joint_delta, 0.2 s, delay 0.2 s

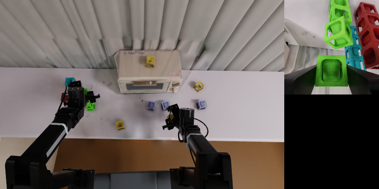R joints -3 85 28 -3 -11 -18, 298 -228 74, 48 16 -86, -31 95 0, 45. L joints -7 85 49 -9 -13 -12, 402 250 186, 68 16 -72, -23 97 0, 44. Camera 56 -47 960, 41 -1 -91, -1 -100 0

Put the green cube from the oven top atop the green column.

R500500500500500500480 L513498460544489489480
